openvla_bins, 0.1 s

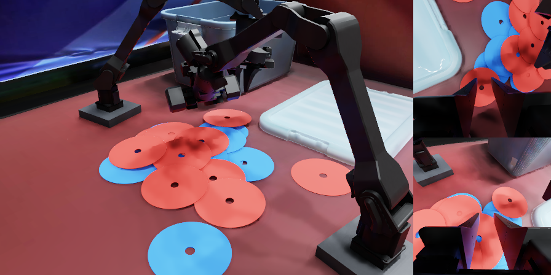R -17 -91 953, -13 29 95, 95 -23 20, 27. L 103 -145 1025, -4 98 19, -89 5 -46, 25. Camera 499, 0 -87 -49

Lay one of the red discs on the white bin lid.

130 130 144 128 131 128 78 134 135 141 130 130 132 76
